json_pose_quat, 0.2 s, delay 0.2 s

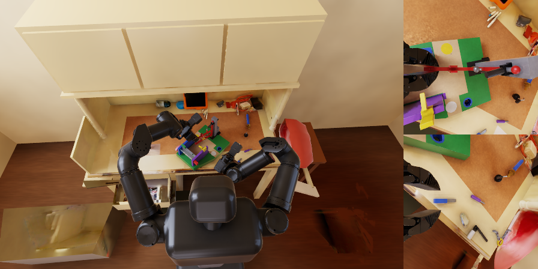R 418 -186 57, 42 -43 -80, -71 -71 1, 38. L 563 47 111, 24 -38 -89, -85 -53 0, 7. Camera -165 36 1249, 55 -2 -83, -5 -100 -1
{"right": {"position": [0.418, -0.186, 0.057], "rotation": [0.127, 0.877, -0.360, 0.291], "gripper": 0.038}, "left": {"position": [0.563, 0.047, 0.111], "rotation": [0.114, 0.852, -0.470, 0.203], "gripper": 0.007}}

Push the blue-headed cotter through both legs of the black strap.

{"right": {"position": [0.427, -0.198, 0.024], "rotation": [0.131, 0.877, -0.359, 0.291], "gripper": 0.037}, "left": {"gripper": 0.000}}
